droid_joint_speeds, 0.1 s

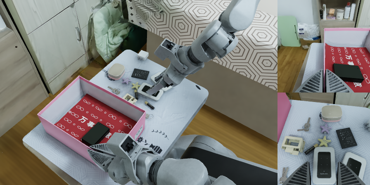R joints 35 -36 -141 -124 135 12 -49, 517 -92 55, 50 8 -86, 14 -99 0, 58. L joints 100 11 -1 -145 -23 54 21, 497 249 101, 85 6 -52, 7 -100 0, 4. Camera 191 442 787, 37 -50 -78, -80 -60 0

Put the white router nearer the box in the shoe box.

[-0.05, 0.07, 0.03, 0.13, 0.01, 0.00, 0.02, 0.40, 0.00, 0.00, 0.00, 0.00, 0.00, 0.00, 0.00, 1.00]
